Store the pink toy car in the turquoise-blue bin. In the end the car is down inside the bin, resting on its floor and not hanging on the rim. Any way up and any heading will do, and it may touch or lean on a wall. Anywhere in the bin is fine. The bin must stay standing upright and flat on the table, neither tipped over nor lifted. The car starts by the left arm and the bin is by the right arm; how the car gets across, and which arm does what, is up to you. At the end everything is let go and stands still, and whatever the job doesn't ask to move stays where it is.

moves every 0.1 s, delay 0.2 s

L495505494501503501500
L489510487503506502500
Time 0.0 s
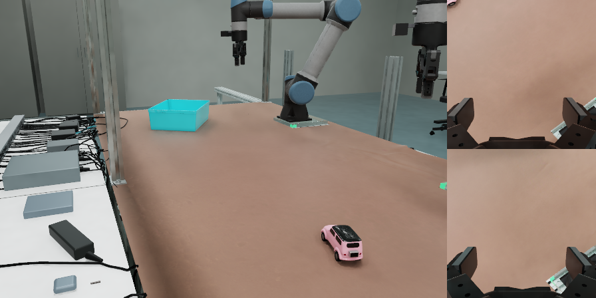C516 R523533713503600499534500594085 L618533469502600498535501594085

L480520475506512504500
L474527467508515505500
L467535457510519507500
L463539453511521508500
L461541450511523508500
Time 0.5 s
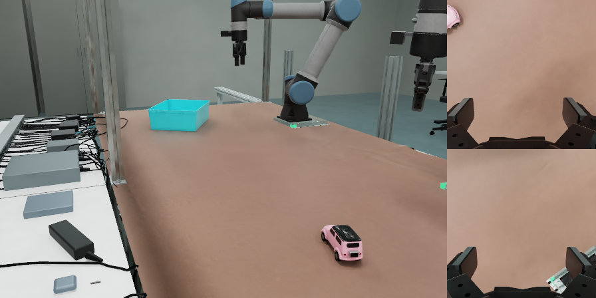C516 R523533713503600499534500594085 L608541458495600508551496586085

L461541450511523508500
L461540449512523508500
L460540449512523509500
L460540449512523509500
L460540450511523509500
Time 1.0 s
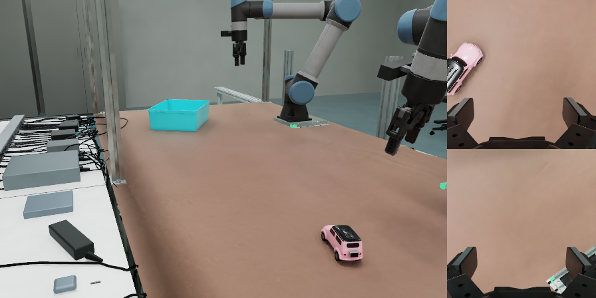C516 R523533713503600499534500594085 L588561433488594531582492557085

L461540450512523508500
L461540450512523508500
L465537454511521508500
L468534459510519507500
L477525470507514505500
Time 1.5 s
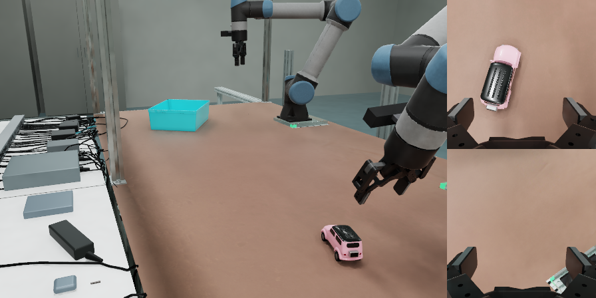C516 R523533713503600499534500594085 L571577413490586549596496526085

L483519477505511503500
L493511489503505502500
L498506495
L502502500
L502502500
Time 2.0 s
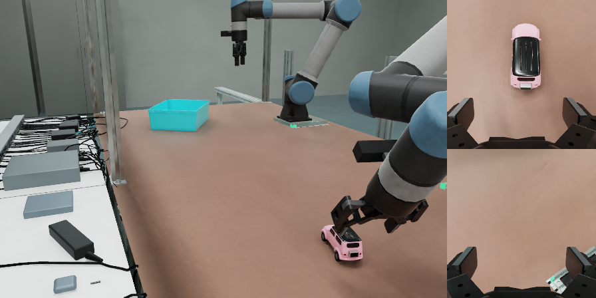C516 R523533713503600499534500594085 L564584404493582557599501511085

L502502500
L502502500
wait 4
L501506509
L502512518500501500500
L503522529500502500500
L502527533499503500500
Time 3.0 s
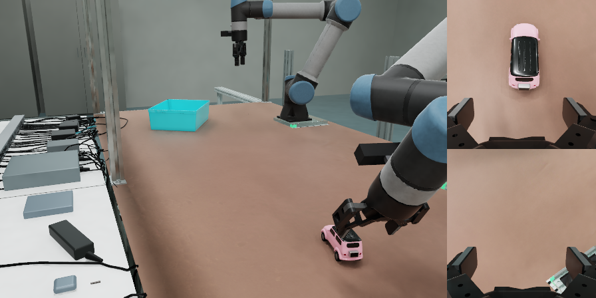C516 R523533713503600499534500594085 L565588408494582557599500511085

L500529531
L498526526
L497519518
L497516515
L497511509
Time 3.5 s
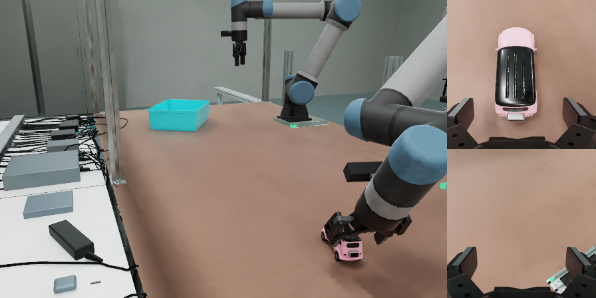C516 R523533713503600499534500594085 L565599418495582557600500509085

L498508507
L498504504500500500489
L499502503500500500489
L499500502500500500460
L499500502500500500460
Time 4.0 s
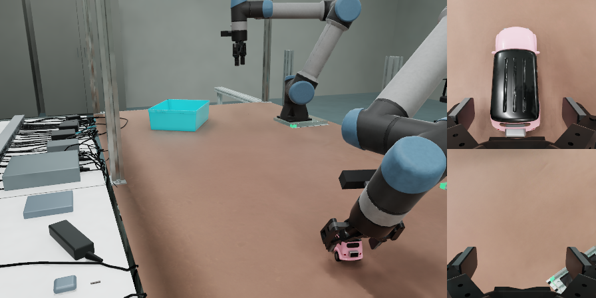C516 R523533713503600499534500594085 L565603421495582557600500509073

L498500502500500500460
L498499502500500500460
L500499501500501500460
L499499500500501500460
L500499500500500500460
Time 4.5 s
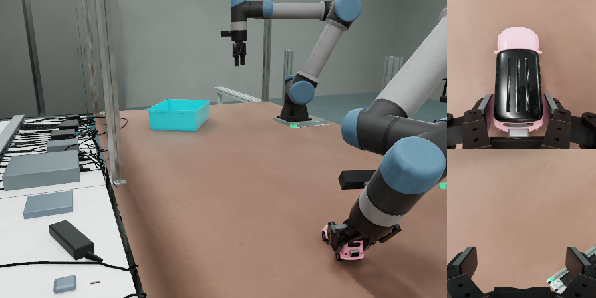C516 R523533713503600499534500594085 L565603421495582557600500509046

hold
hold
hold
hold
R500501493500501500500 L499490500
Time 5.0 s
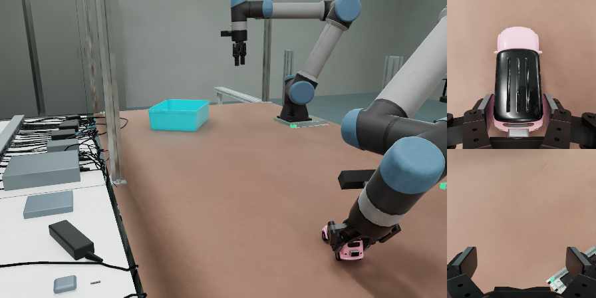C516 R523533713503600499534500594085 L565603421495582557600499509046

R499502486499502499500 L499480501
R498504472499505499500 L496465510
R497505464499506499500 L494456519
R496507452499508499500 L488453538500497501490
R496507447498509498500 L484458551500495501490
R495507443497510498500 L481469564500494501490
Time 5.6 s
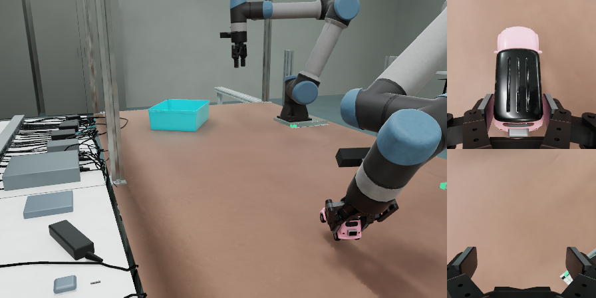C516 R522535701505600498541500591085 L563589427495582557600500510046

R496507444498510498500 L480476567500495500490
R495507444498510498500 L480485570500495500490
R496507444498510498500 L479489570500494500490
R495507443497510498500 L479493571500494500490
R496508443498509498500 L479492571500494500490
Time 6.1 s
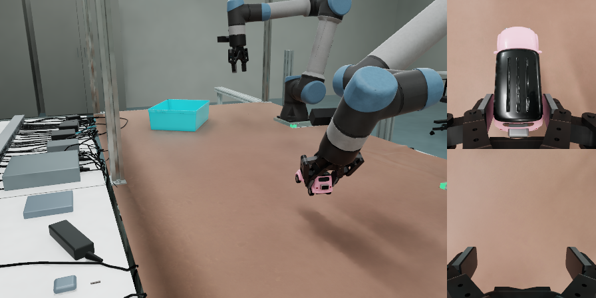C516 R520539675508599493555501584085 L554579458490582556598500518046

R495508443498509498500 L479493571500495500490
R495508443498509498500 L480493571500495501490
R495507443498510498500 L480493570500495501490
R496508443498510498500 L480493570500495500490
R496508444498510498500 L479493570500494500490
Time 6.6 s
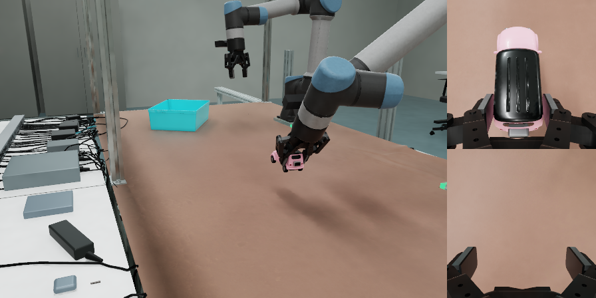C516 R518543650510599489567502575085 L544576490485582555596500527046

R496508443498510498500 L479494571500494500490
R495507443498509498500 L479494570500494500490
R495508443498509498500 L480496570500495500490
R495508443497509498500 L479495570500495500490
R496508443498510498500 L479496570500495500490
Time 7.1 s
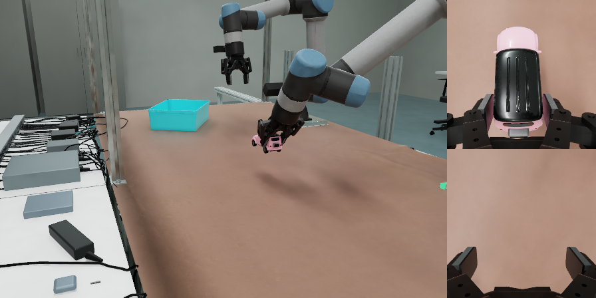C516 R517546624511598485577501564085 L535573522480582554594500535046

R496508443498510498500 L478495570500494500490
R496508444498510498500 L478495570500494500490
R496508448498509498500 L480495565500496500490
R496507451498508498500 L481496561
R497506460498507499500 L485497549
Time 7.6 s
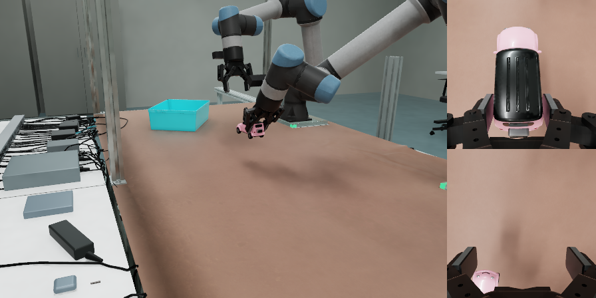C516 R515550599511597480586501551085 L526571554476582552590500543046

R498505466498506499500 L487498541
R499503478499504499500 L491499527
R498502484 L494500519
R499501493 L497500508
R499501496 L498501503
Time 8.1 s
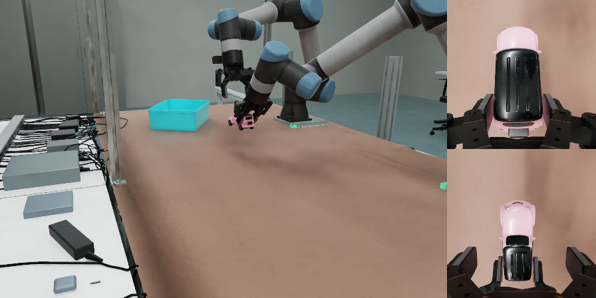C516 R514552586512597477590500544085 L521570571476582552590500543046

hold
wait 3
R502508497
R503516495
R505528492
R505534491
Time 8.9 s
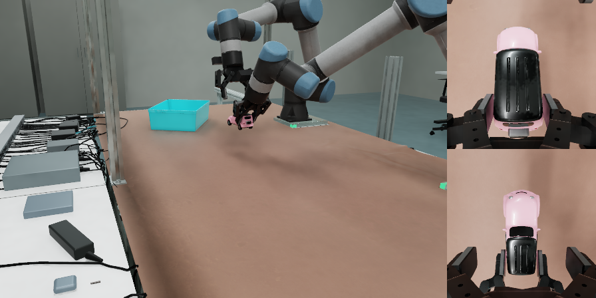C516 R514555584512597477590500544085 L520570572476582552590500543046

R505535491
R504531493
R503524496
R503520497
R502514498
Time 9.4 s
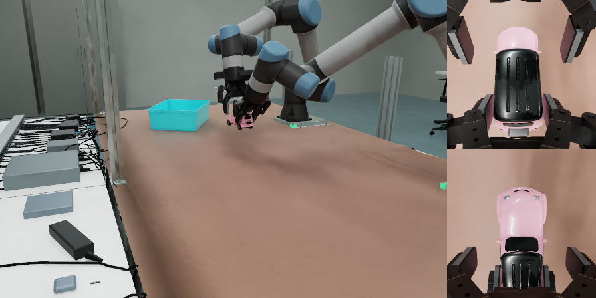C516 R516568580512597477590500544085 L520570572476582552590500543046

R501510499
R500506500500500500489
R500504501500500500489
R500503501501500500460
R501502501501500500460
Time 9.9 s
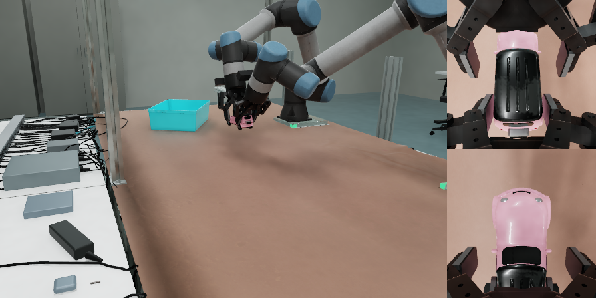C516 R517571579512596476590500544075 L520570572476582552590500543046

R500502501500500500460
R500501501500500500460
R500500501500500500460
R500500501501500500460
R500500501500500500460
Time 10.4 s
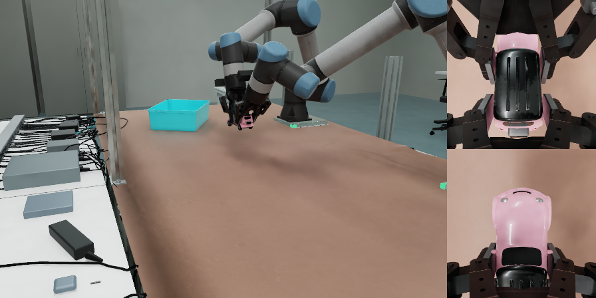C516 R517572579512597477590500544044 L520570572476582552590500543046

L500499500500500500539
L500499500500500500539
L501498499500500500539
L501498499500500501531
R496499509 L503492496500500500517
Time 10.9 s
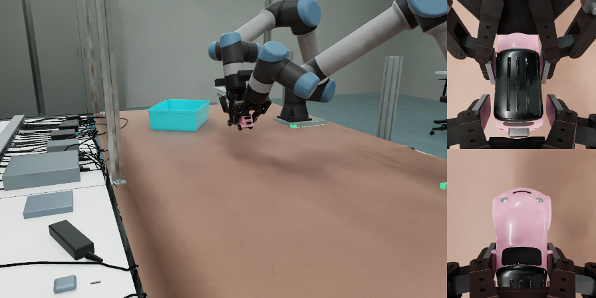C516 R517572579512597477590500544044 L520570572476582552590500543068

R492498517 L504487493
R483496533 L508477487
R478494542 L509471483
R471493555 L511466480
R469492561 L512465479
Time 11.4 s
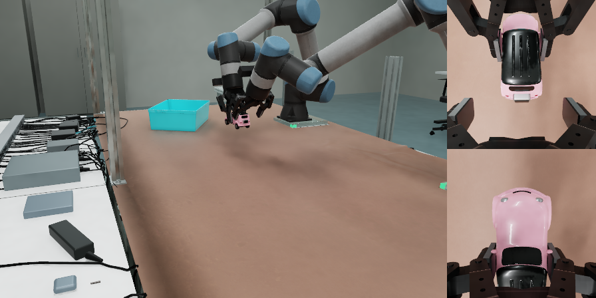C516 R511572592512597477590499544044 L522562567476582552590500543085

R465492565499503501490 L513465479
R465493565499507500490 L513465478
R463494564500510500490 L510471483
R463494564500510500490 L509477487
R462494563500510501490 L505488494
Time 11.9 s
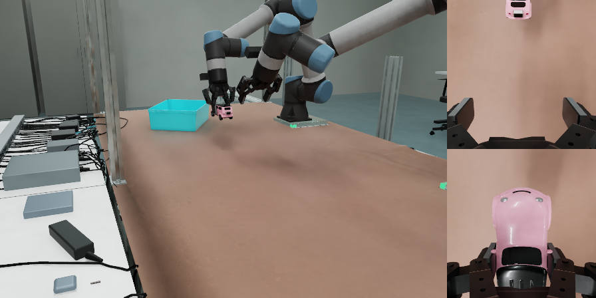C516 R497570619511597476593499538044 L526549558476582552590500543085

R462494564499511501490 L503493497
R461495563499511501490 L502498500
R461495563499511501490 L502499501
R461495563500510501490 L502499501
R461495563500511500490 L501499501
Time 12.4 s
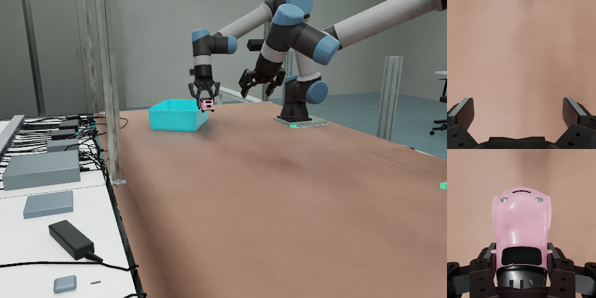C516 R478568651506597475598500520044 L527546556476582552590500543085

R461496563500511500490
R460496563499511500490
R460495563499511501490
R460495563500511501490
R460496563500511501490
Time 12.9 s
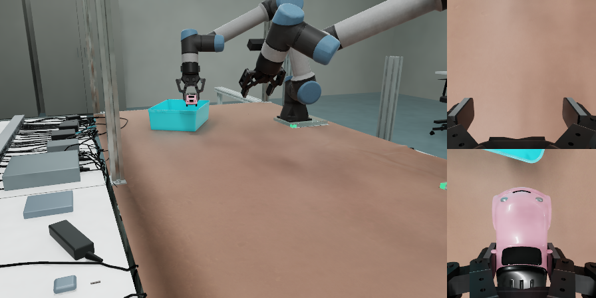C516 R462567677502597474600499505044 L527546556476582552590500543085

R460496564500510500490
R463496558500509500490
R466497552500509500490
R475498538500507501490
R481499530500505501490
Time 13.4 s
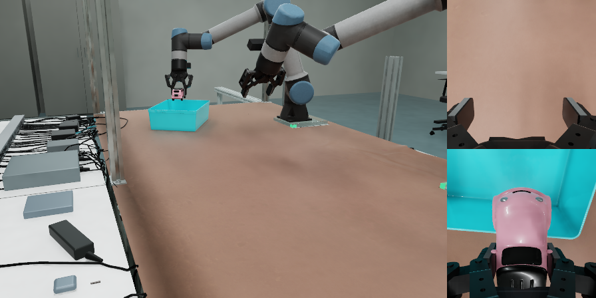C516 R446565704498597475599499489044 L528546556476582552590500543085

R490499514
R494499507
R498499500
R498499500
R498499500
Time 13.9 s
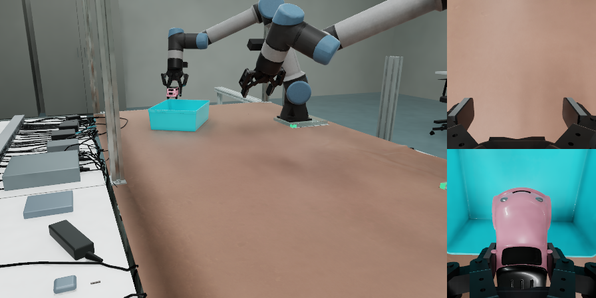C516 R441565711496597475599500485044 L528545557476582552590500543085

R498499500
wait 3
R502502511
R504504521499501500490
R508514536
R510522542500502500490
R510541538
R507553528500502500490
R504559514
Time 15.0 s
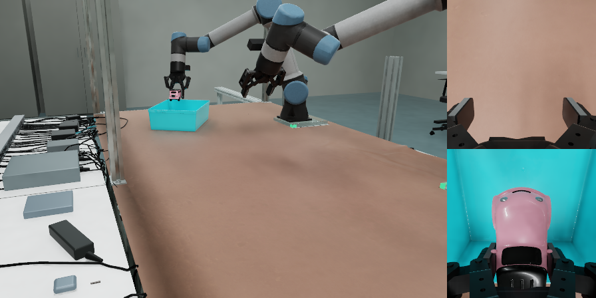C516 R444573725496597475598500483044 L528546557476582552590500543085

R503555507
R502546501
R502539500
R501529500
R502523500
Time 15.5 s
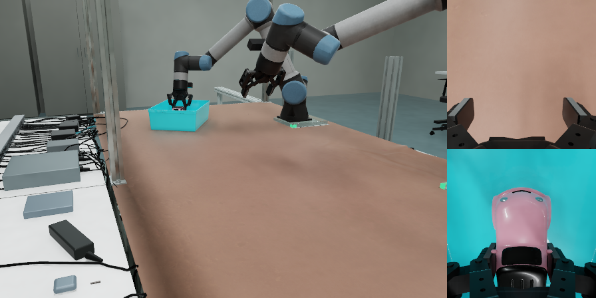C516 R445596729495596474598500482044 L528546557476582552590500543085

R502515500
R502511500
R502506500
R502503500
R502501500
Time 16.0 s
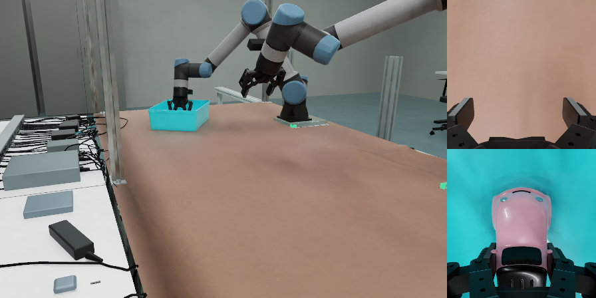C516 R445603729495596474598500482044 L528546557476582552590500543085

hold
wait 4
R500500500500500500526
R500500500500500500526
R500499500500500500526
R500498500500500500521
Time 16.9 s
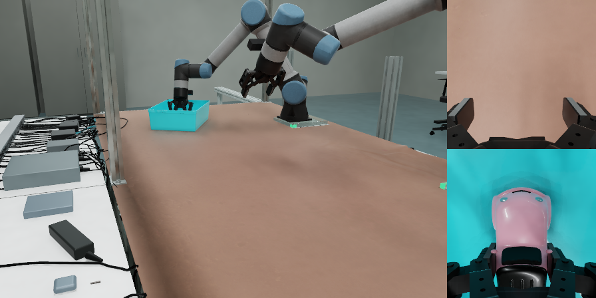C516 R445603729495596474598500482049 L528546557476582552590500543085

R501487503500500500509
R501476506
R501456512
R501444515
R502433518
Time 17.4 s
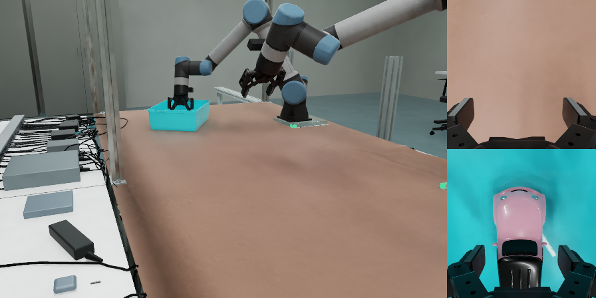C516 R446596731496596474598499482070 L528546557476582552590500543085

R502431518
R501441515
R500453512
R500476506
R499488503
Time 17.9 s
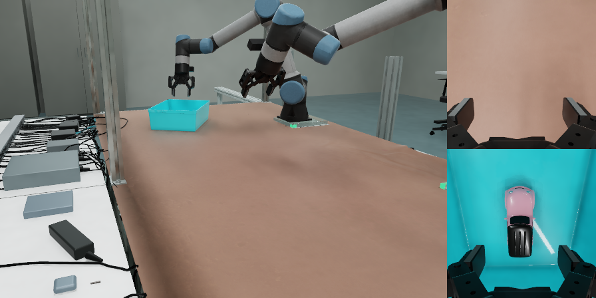C516 R447570738496596474598499482070 L528546557476582552590500543085

R499498501
R499498501
hold
hold
hold
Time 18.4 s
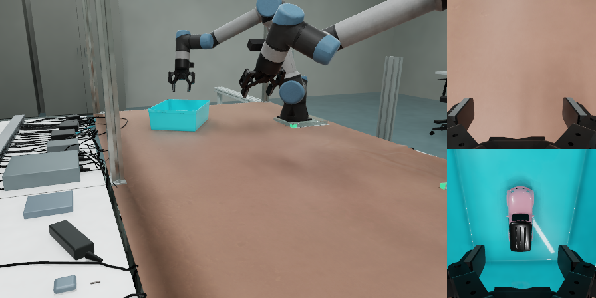C516 R447567738496596474598499482070 L528546557476582552590500543085

hold
hold
hold
hold
hold
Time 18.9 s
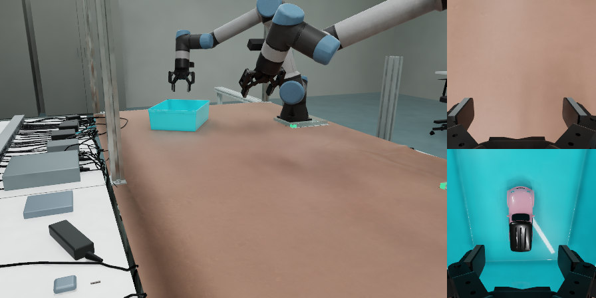C516 R447567739496596474598500482070 L528546557476582552590500543085

hold
hold
hold
hold
hold
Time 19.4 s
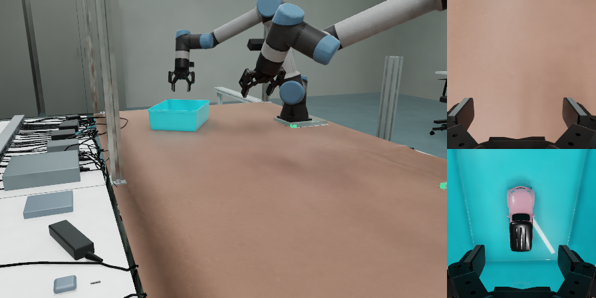C516 R447567739496596474598500482070 L528546557476582552590500543085

done
